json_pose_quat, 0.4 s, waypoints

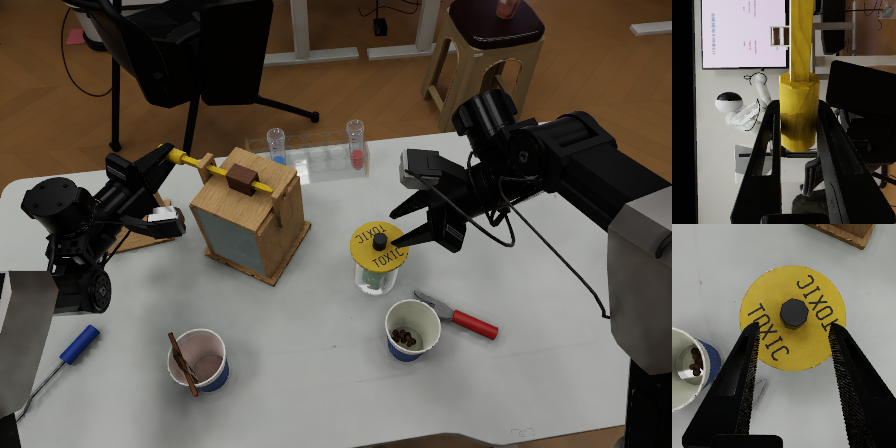R 396 -129 158, 13 70 -70, 98 -18 0, 42. L 575 191 167, 76 -65 0, 0 0 -100, 19. Camera 74 13 688, 54 -9 -84, -16 -99 0
{"right": {"position": [0.396, -0.129, 0.158], "rotation": [0.245, -0.710, -0.590, -0.296], "gripper": 0.042}, "left": {"position": [0.575, 0.191, 0.167], "rotation": [0.297, -0.297, 0.640, -0.643], "gripper": 0.019}}

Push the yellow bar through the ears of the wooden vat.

{"left": {"position": [0.555, 0.162, 0.167], "rotation": [0.294, -0.294, 0.645, -0.642], "gripper": 0.000}}
